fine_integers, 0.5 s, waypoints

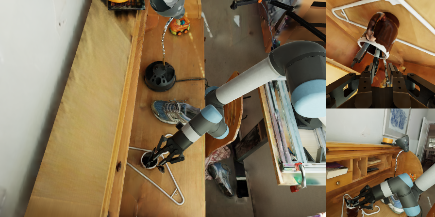R 716 296 122, 67 54 -50, -74 52 -43, 26. Camera 690 519 1049, 3 -44 -90, -100 -7 1
71573,29616,12205,-11837,17360,958,2585

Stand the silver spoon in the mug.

70113,28505,13273,-11846,17331,960,2599
